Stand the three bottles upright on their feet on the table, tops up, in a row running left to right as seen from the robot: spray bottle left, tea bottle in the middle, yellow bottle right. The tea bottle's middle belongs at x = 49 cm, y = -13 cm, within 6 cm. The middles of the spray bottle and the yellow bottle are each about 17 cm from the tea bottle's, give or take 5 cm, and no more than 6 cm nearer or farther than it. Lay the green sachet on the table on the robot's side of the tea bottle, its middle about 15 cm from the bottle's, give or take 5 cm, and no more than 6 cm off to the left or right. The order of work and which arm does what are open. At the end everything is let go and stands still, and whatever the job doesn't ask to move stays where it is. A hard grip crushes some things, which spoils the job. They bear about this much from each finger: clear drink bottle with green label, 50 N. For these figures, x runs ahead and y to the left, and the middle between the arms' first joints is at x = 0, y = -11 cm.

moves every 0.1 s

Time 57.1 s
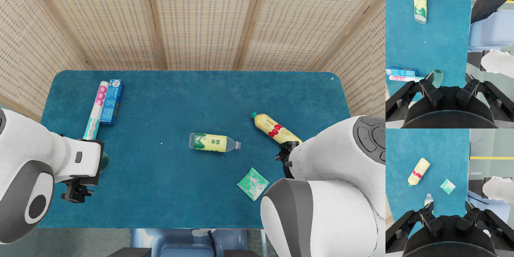C568 R558645272502600502499502400085e556563152 L433648273501600499501499400085e431562156

R503515501500503498460
R506529503499506496460
R506530503499506496460
R509540503498507495460
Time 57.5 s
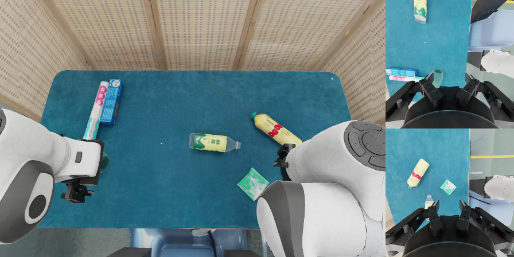C568 R558650273503600503495503400050e555562154 L433648273501600499501499400085e431562156

R511546505498508494461
R513549506498509493473
R513554506497510493486
R513555506496511493500
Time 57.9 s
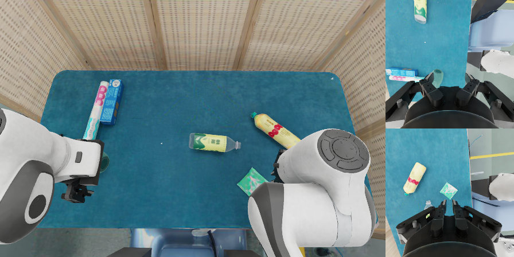C568 R561662274508600502486503401017e554560160 L433648273501600499501499400085e431562156

R513554506496510493500
R513554506496510493500
R512555506496510493500
R511554506496510493500
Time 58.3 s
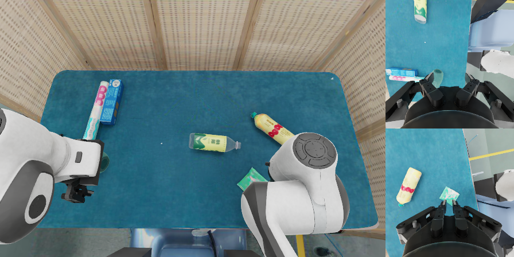C568 R564674275513599499478502402017e552557170 L433648273501600499501499400085e431562156

R511555506496510493500
R511556506496510494500
R510555506496510495500
R510556505496509496500
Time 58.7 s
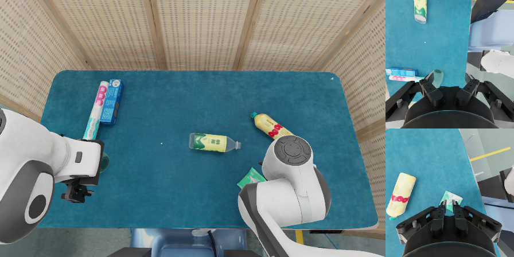C568 R567688276520598496469502405017e552555186 L433648273501600499501499400085e431562156

R509553506496509496500
R507549507496508497500
R505540507497506498500
R503535507498505499500
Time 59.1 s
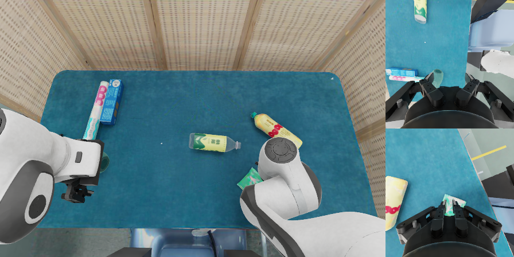C568 R569702276523597491461501408017e556556203 L433648273501600499501499400085e431562156

R503530506498504499500
R503526504499503499500
R503523503
R502520503499502499500
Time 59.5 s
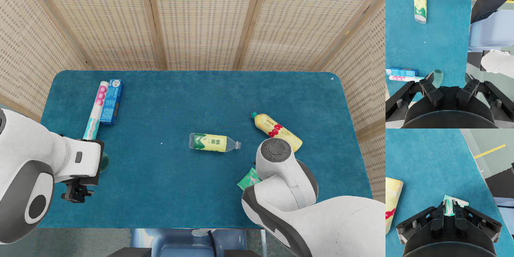C568 R570708277524596489459500409017e558557210 L433648273501600499501499400085e431562156

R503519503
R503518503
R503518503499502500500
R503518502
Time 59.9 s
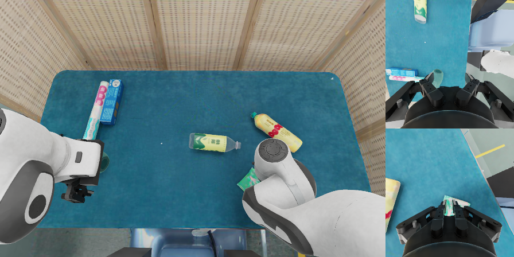C568 R570711277525596489458500409017e559558213 L433648273501600499501499400085e431562156

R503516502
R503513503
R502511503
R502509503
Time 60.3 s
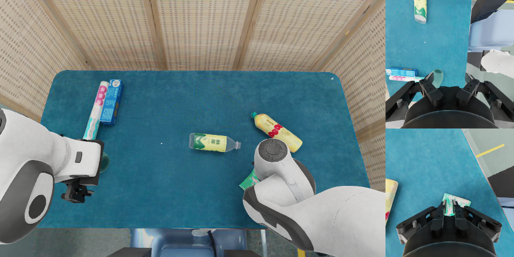C568 R571712277525596488457500410017e560559215 L433648273501600499501499400085e431562156

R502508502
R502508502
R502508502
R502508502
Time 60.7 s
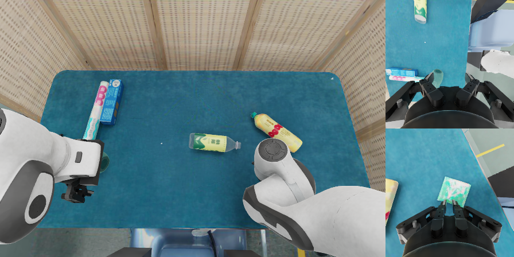C568 R571712277525596488457500410017e560559215 L433648273501600499501499400085e431562156

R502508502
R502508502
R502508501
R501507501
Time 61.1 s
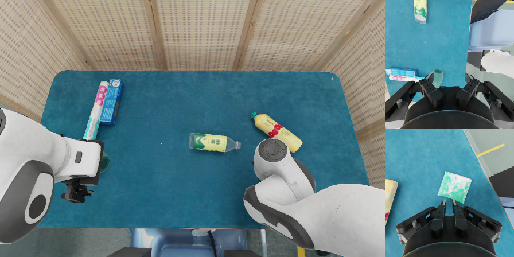C568 R571713277525596488457500410017e561560217 L433648273501600499501499400085e431562156

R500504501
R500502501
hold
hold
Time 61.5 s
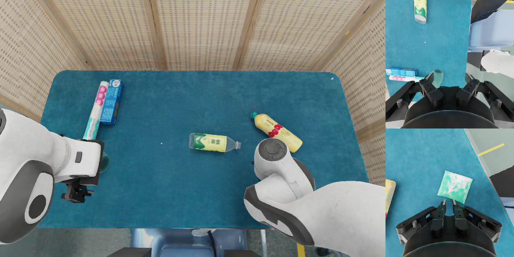C568 R571714277524596488457499410017e561560218 L433648273501600499501499400085e431562156

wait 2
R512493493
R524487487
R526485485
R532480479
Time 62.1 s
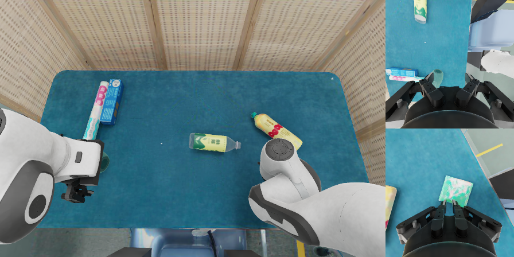C568 R576714276524596486455499411017e562560217 L433648273501600499501499400085e431562156

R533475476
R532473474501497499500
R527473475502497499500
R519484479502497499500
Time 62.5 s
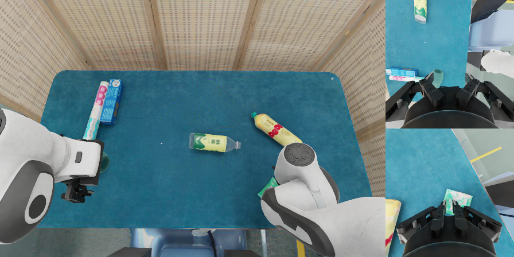C568 R586710271524596486454499411017e563558211 L433648273501600499501499400085e431562156

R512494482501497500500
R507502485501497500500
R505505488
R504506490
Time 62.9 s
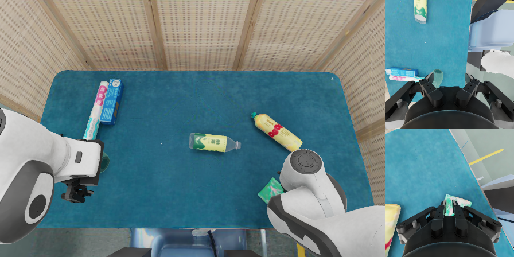C568 R590710269525596488456500410017e564558210 L433648273501600499501499400085e431562156

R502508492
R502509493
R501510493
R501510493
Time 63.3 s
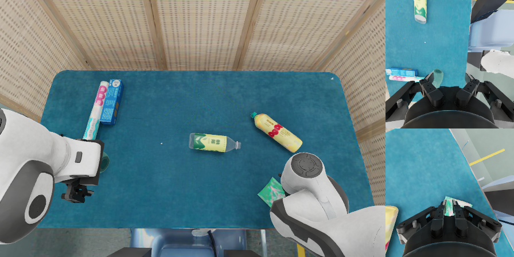C568 R591713267526596488457501410017e565558211 L433648273501600499501499400085e431562156

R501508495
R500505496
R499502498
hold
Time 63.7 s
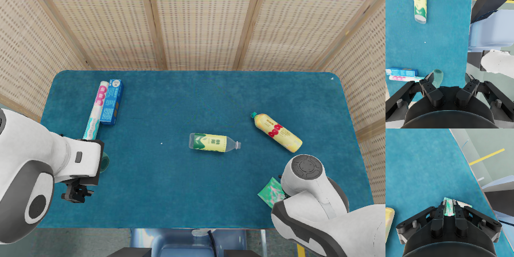C568 R591714266525596488457500410017e566559212 L433648273501600499501499400085e431562156

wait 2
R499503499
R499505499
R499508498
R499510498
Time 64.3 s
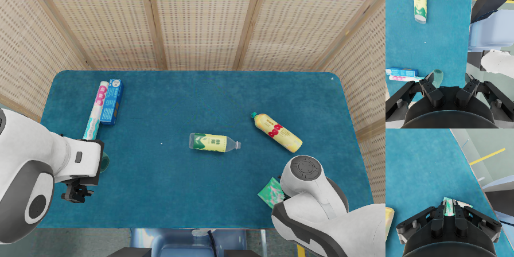C568 R591715266525596488457501410017e566559213 L433648273501600499501499400085e431562156

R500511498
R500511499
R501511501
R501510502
